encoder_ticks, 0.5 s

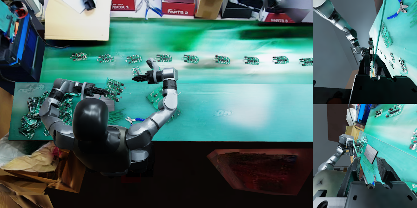R joints -65 -50 38 46 53 69 83, 309 -113 143, 4 94 -35, 34 -34 -87, 36. L joints -52 45 -36 24 99 -68 63, 240 19 139, -17 -99 -4, 29 -1 -96, 7. Camera -197 -206 1360, 30 0 -95, -1 -100 0
1306,1474,2485,2572,2647,2829,2987,36,1458,2564,1634,2316,3179,1273,2767,7

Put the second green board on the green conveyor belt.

1334,1464,2468,2503,2702,2851,3050,35,1396,2582,1517,2327,3156,1348,2840,0
